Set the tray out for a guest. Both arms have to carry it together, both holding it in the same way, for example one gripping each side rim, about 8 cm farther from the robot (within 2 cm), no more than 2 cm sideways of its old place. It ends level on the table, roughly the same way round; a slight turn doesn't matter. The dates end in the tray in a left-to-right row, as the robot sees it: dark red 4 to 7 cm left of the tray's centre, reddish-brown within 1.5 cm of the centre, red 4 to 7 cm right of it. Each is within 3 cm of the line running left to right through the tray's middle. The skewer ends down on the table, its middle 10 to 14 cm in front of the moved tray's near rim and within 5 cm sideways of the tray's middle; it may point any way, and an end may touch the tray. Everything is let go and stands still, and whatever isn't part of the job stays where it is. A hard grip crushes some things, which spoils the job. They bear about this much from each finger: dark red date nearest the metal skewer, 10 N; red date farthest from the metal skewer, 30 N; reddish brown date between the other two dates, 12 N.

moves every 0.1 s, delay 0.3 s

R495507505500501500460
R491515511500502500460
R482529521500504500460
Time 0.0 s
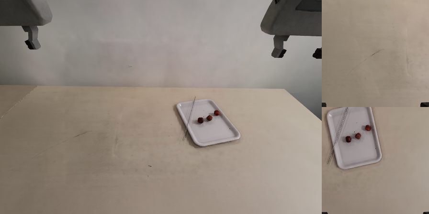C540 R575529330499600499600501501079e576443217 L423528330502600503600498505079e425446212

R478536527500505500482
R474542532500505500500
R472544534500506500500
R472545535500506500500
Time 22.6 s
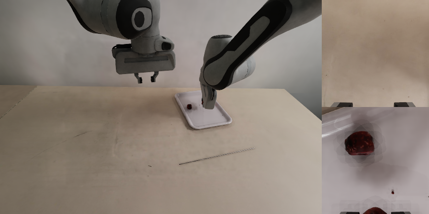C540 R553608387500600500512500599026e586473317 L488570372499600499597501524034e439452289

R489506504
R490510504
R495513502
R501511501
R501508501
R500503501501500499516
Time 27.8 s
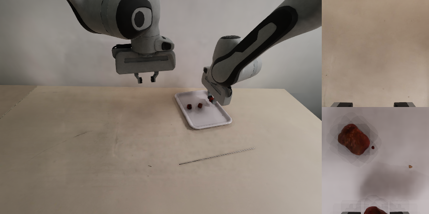C540 R565608396500600500477500597024e594478318 L488570372499600499597501524034e439452289

hold
hold
hold
hold
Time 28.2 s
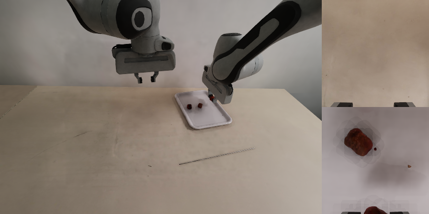C540 R565608396500600500477500597024e594477317 L488570372499600499597501524034e439452289

R498501492
R496502483
R496507482
R498511488
R500513496
R500511499
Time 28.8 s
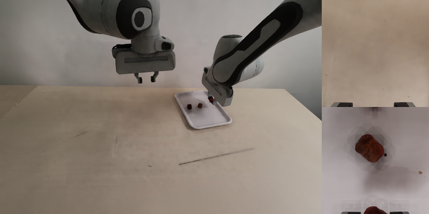C540 R564609391499600500477500597024e594477317 L488570372499600499597501524034e439452289

R500504501500500500518
R500501501500500499518
R500500500500500499511
hold
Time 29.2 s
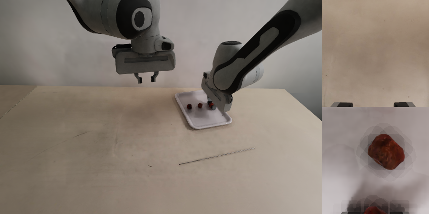C540 R564613390499600500477500597030e593478318 L488570372499600499597501524034e439452289

hold
hold
hold
R500489500
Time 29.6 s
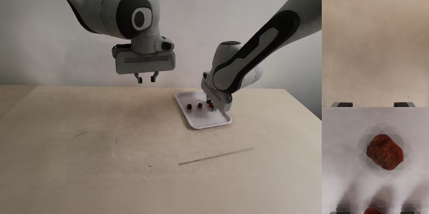C540 R564613390500600500477500597041e593478318 L488570372499600499597501524034e439452289

R500479500
R503459498
R507448495
R524445489
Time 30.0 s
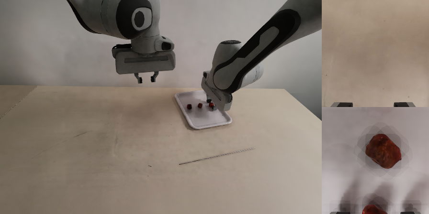C540 R564610391501600501477500597041e593474315 L488570372499600499597501524034e439452289

R538450484
R549460480
R551464479
R545467480
